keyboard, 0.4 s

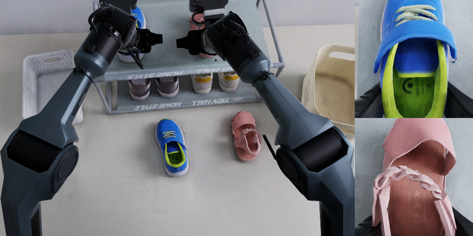R 74 635 507, -5 82 57, 100 -1 10, 55. L -119 636 503, -3 86 51, 100 1 4, 56. Camera 855, 0 90 43, 100 0 0

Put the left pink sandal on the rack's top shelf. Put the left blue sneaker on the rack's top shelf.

R> a1 f10 w7 k1 x39 L> a1 r1 s1 x41
